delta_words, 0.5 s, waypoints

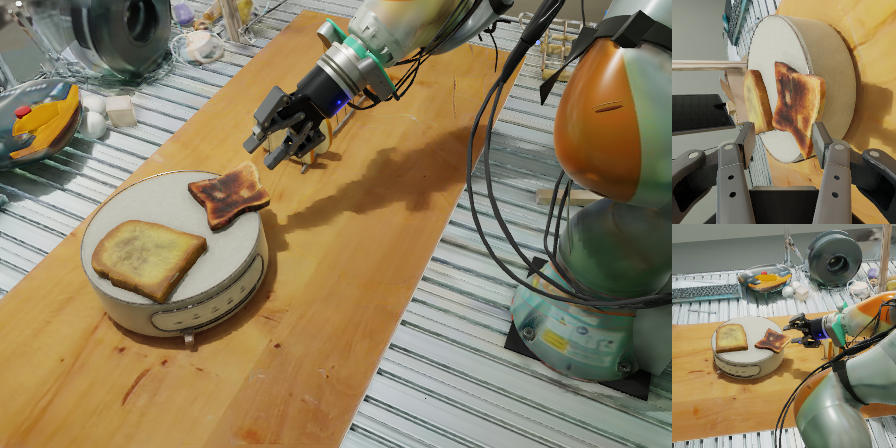R -142 593 688, -74 50 -46, 40 87 30, 56. Camera 744, -3 74 67, 100 4 0

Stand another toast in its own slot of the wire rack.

R right 10 down 6 tipnear 3 cw 3 close 1
